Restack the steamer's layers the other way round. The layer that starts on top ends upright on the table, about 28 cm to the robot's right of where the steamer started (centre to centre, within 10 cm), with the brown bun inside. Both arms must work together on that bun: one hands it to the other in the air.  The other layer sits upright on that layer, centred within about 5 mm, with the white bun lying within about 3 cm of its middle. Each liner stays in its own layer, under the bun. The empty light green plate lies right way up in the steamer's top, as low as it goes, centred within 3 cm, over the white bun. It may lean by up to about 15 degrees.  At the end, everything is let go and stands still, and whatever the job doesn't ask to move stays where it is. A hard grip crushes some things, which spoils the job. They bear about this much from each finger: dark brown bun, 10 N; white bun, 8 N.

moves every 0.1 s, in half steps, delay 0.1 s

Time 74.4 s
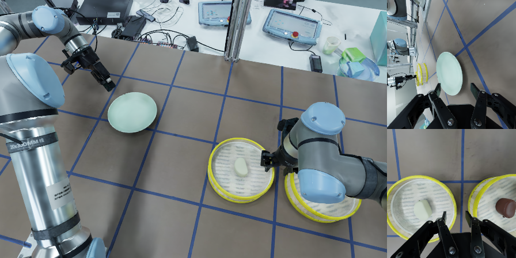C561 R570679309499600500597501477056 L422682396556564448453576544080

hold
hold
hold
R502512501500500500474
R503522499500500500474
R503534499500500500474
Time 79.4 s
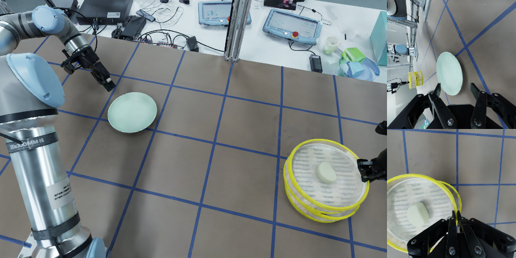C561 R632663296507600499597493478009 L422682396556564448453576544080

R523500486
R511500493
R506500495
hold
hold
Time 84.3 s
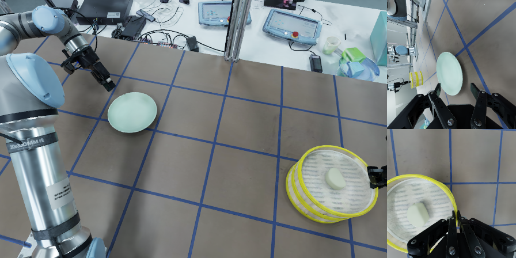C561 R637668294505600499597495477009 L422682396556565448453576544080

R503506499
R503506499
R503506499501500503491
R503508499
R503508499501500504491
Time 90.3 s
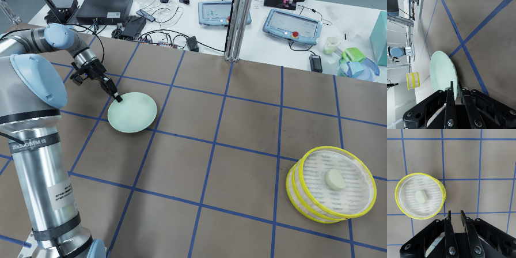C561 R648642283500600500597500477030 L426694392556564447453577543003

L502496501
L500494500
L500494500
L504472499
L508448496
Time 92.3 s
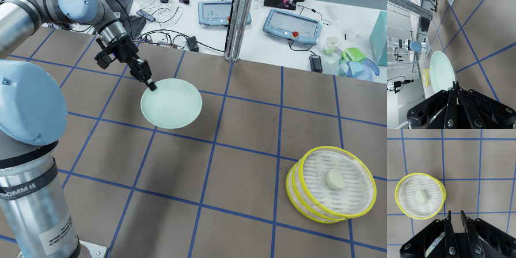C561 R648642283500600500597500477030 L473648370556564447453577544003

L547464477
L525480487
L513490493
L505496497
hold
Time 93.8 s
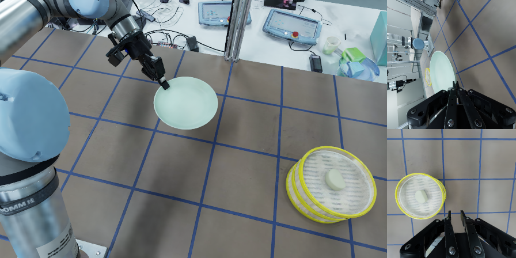C561 R648642283500600500597500477030 L485645368554566448451575545003

L785546460510500516497
L739536462507500511497
L773536433508500509497
L702524445506500506497
L746526412506498506497
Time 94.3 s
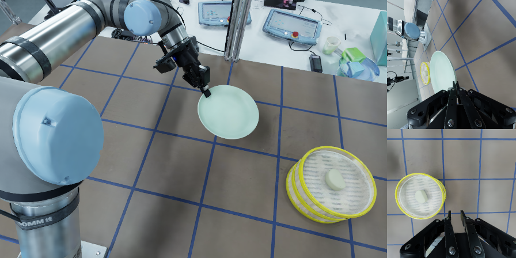C561 R648642283500600500597500477030 L522651362550572451447570548003

L689518428
L736518390
L682514411
L724512370503500499497
L672510395
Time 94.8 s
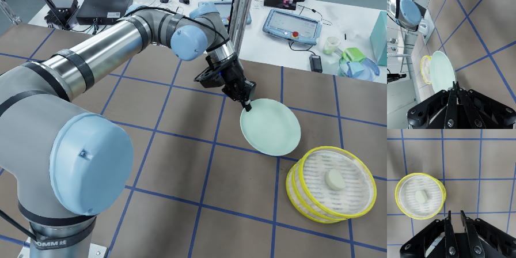C561 R648642283500600500597500477030 L553653349549574453445568549003

L705508357
L718506328499500496497
L676504356
L676502342497502495497
L652500351495502494497
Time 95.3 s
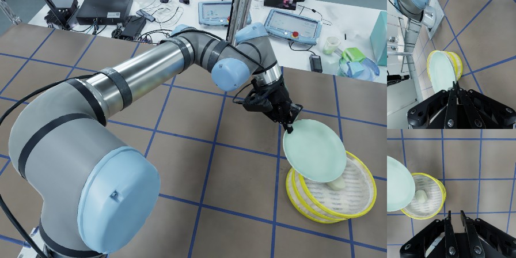C561 R648642283500600500597500477030 L583654329550573453446568549003

L622500373495502496497
L586500408
L552502441
L527502467
L514502483
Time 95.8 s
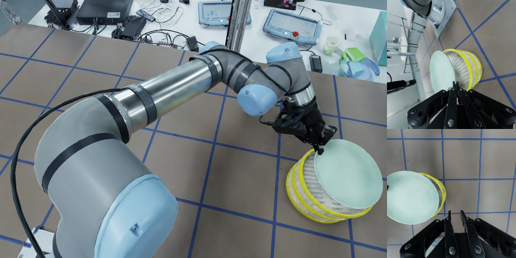C561 R648642283500600500597500477030 L597654314551572452448570549003

L507502490
L504502495
L503502497
hold
hold
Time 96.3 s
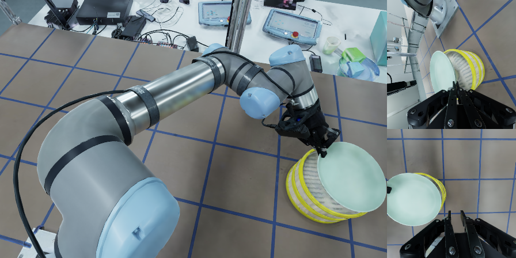C561 R648642283500600500597500477030 L598654313551571451448570548003

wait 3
L499512502
L499524502
L501534503
L499544502
L500540500
L500534500
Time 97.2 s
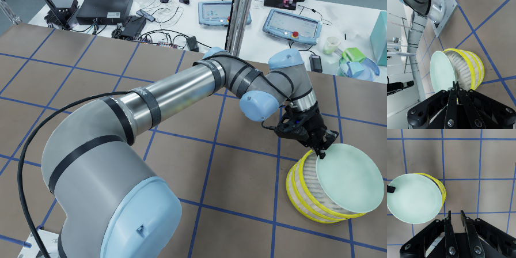C561 R648642283500600500597500477030 L598658313551571451448570548003

L500526500
L500520500
L498514499500500500517
L497508501500500500517
L497504501500500500517
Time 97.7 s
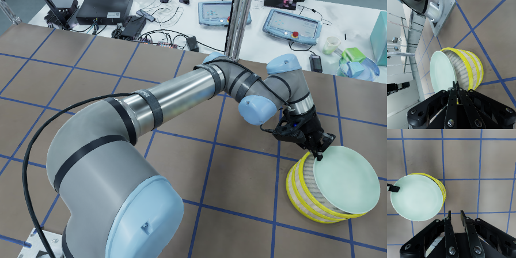C561 R648642283500600500597500477030 L598661313551571451448570548003

L497502501500500500517
L486486512500500500513
L476470524
L461436536
L452402546
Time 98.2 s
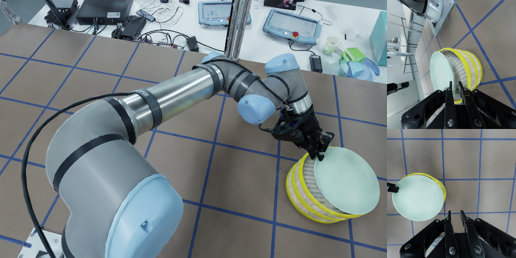C561 R648642283500600500597500477030 L596660314550571451448570548020

L454390544
L458390539
L471416526
L480442517
L489464509
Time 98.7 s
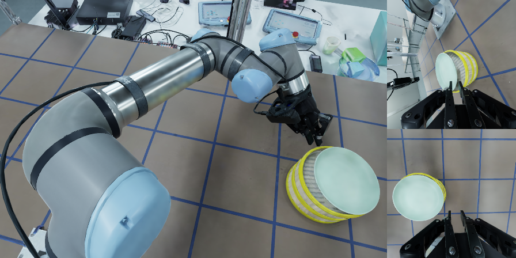C561 R648642283500600500597500477030 L591646320551571451448570548020

L494478505
L497488501
L500496500
hold
L503504499
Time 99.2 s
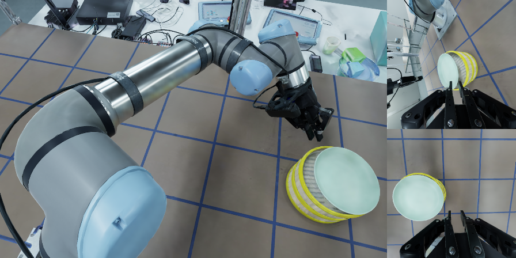C561 R648642283500600500597500477030 L590643321551571451448570548020

L503506499
L503506499
L503506499
L501506498
L501506498
L500506500
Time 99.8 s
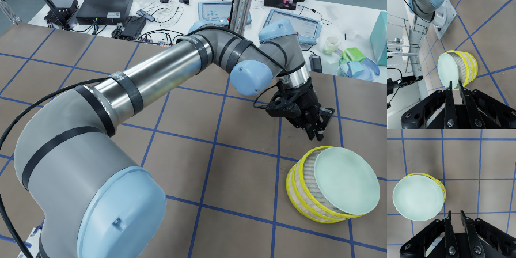C561 R648642283500600500597500477030 L590643321551571452448570549020

L500504500
hold
hold
hold
hold
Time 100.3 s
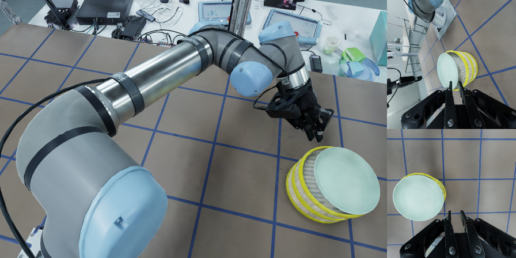C561 R648642283500600500597500477030 L590644321551571451448570548020

hold
hold
hold
hold
hold
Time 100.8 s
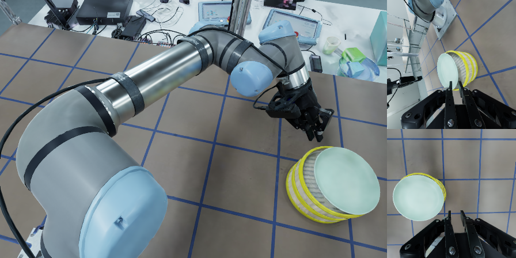C561 R648642283500600500597500477030 L590644321551571451448570548020

hold
hold
hold
hold
hold
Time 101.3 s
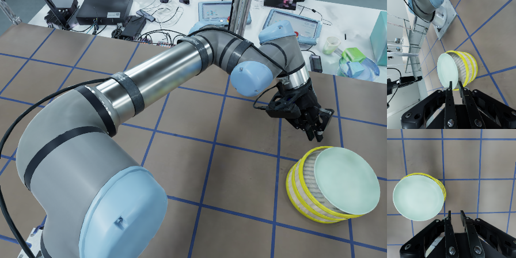C561 R648642283500600500597500477030 L590644321551571451448570548020

done
